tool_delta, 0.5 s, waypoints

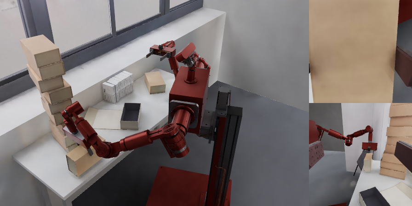R -1 878 1810, -44 -7 -90, -90 0 44, 94. L -379 1168 1246, 18 96 21, 79 -1 -62, 76. Base. Head -12 41. Camera 1293, 0 56 83, 100 0 0

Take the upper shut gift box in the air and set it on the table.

R500500500500500500500 L496501520499500499459 B500500500
